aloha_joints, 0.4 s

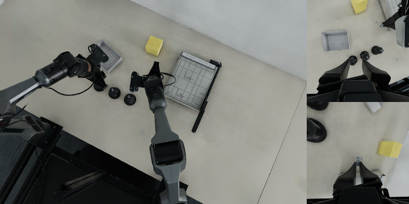R joints 36 119 -84 -4 36 -68, 402 -23 65, 35 17 -92, 89 24 38, 7. L joints -23 89 -61 -3 51 3, 309 166 154, 24 -13 -96, -40 -92 2, 32. Camera 130 -156 1101, 17 8 -98, 43 -90 0
[-0.397, 1.547, -1.066, -0.045, 0.886, 0.049, 0.32, 0.632, 2.071, -1.462, -0.074, 0.624, -1.181, 0.07]

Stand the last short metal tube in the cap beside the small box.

[-0.413, 1.633, -1.144, -0.312, 0.950, 0.267, 0.27, 0.621, 1.857, -1.183, -0.169, 0.351, -0.907, 0.00]
